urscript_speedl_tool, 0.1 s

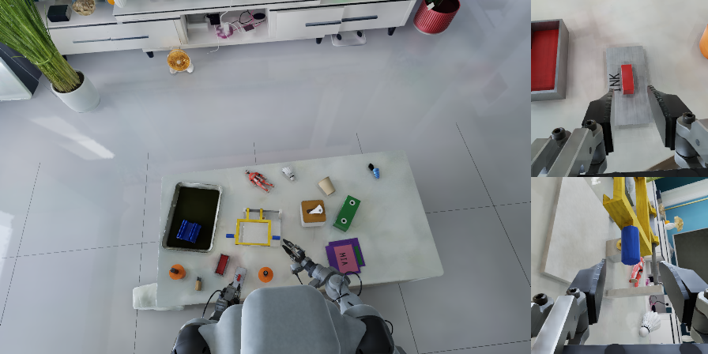R 79 1363 286, -67 27 69, 2 -93 37, 46. L -144 1415 111, 18 76 62, 96 -1 -27, 27. Camera 1474, -1 91 42, 100 1 0

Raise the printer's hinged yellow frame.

speedl(in_tool([0.010, -0.001, 0.100, 0.00, 0.00, 0.00]), a=5) # right
rq_move(156) # right
speedl(in_tool([0.000, 0.000, 0.000, 0.00, 0.00, 0.00]), a=5) # left
rq_move(187) # left
